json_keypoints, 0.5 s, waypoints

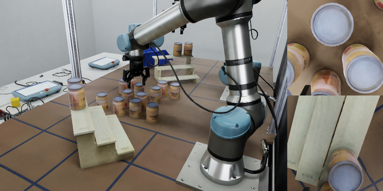R 521 -525 335, 0 1 -100, 87 -49 0, 87. L 512 86 139, 0 1 -100, -52 -85 -1, 87. Camera -47 1052 593, 43 -80 -41, -88 -47 0
{"right": {"points": [520.8, -525.5, 455.2, 474.2, -498.5, 335.3, 567.9, -551.2, 335.2]}, "left": {"points": [511.5, 85.5, 259.0, 484.1, 40.8, 138.6, 539.9, 132.1, 139.5]}}

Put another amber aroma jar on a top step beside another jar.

{"right": {"points": [520.7, -525.7, 455.3, 474.1, -498.6, 335.3, 567.8, -551.4, 335.3]}, "left": {"points": [497.2, 59.9, 241.8, 469.6, 14.7, 121.5, 525.2, 106.4, 122.1]}}
